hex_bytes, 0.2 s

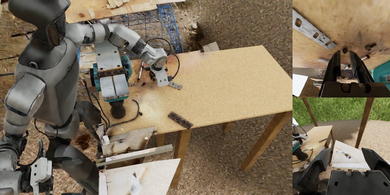R -184 622 243, 95 25 19, 18 5 -98, 80. L 29 830 804, -10 97 24, -94 -1 -34, 21. Camera 849, -1 77 64, 100 1 0

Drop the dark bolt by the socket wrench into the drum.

8008008008008008000008198098448327FF86ABB4
